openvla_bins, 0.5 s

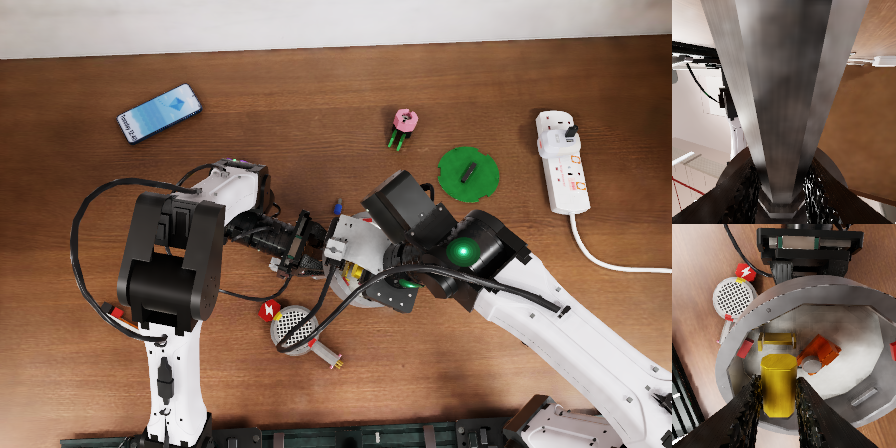R 47 69 733, -36 19 91, 33 -89 32, 21. L 9 62 835, 93 37 2, 34 -88 33, 30. Camera 906, -1 -35 -94

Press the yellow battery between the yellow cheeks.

126 130 129 128 128 128 22 128 128 128 128 128 128 42
